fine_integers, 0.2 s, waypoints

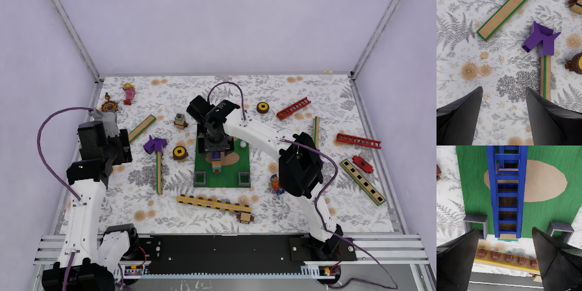R 302 35 97, 27 7 -96, 10 -99 -5, 64. L 267 338 170, 75 9 -65, 11 -99 0, 53. Camera -169 11 944, 51 1 -86, 1 -100 -1
30220,3488,9708,-30484,-1378,-4189,6374,26713,33804,17018,-28057,-1576,-12869,5300

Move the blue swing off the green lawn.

29952,3436,8495,-30941,-1542,-4054,6482,26873,33888,17258,-27912,-1537,-13054,5320
